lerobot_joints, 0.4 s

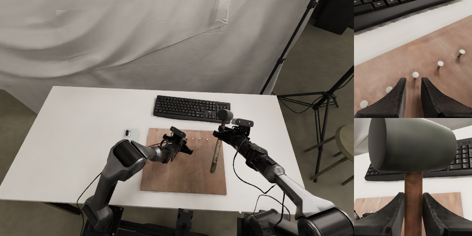R joints 27 73 -35 -67 -3 93, 343 -170 216, 79 32 -52, 11 -91 -40, 19. L joints -37 122 -54 -17 -26 6, 381 -6 29, 67 -41 -62, -52 -85 0, 16. Camera -104 15 946, 56 2 -83, 5 -100 1
{"right_j1.pos": 26.6, "right_j2.pos": 73.1, "right_j3.pos": -34.8, "right_j4.pos": -66.7, "right_j5.pos": -2.5, "right_j6.pos": 93.2, "right_grip.pos": 19, "left_j1.pos": -37.4, "left_j2.pos": 121.7, "left_j3.pos": -54.2, "left_j4.pos": -17.4, "left_j5.pos": -25.9, "left_j6.pos": 6.5, "left_grip.pos": 16}

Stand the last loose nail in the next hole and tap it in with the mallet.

{"right_j1.pos": 25.5, "right_j2.pos": 70.4, "right_j3.pos": -34.3, "right_j4.pos": -58.9, "right_j5.pos": 13.5, "right_j6.pos": 78.0, "right_grip.pos": 0, "left_j1.pos": -37.6, "left_j2.pos": 121.7, "left_j3.pos": -54.6, "left_j4.pos": -17.9, "left_j5.pos": -26.8, "left_j6.pos": 7.3, "left_grip.pos": 16}
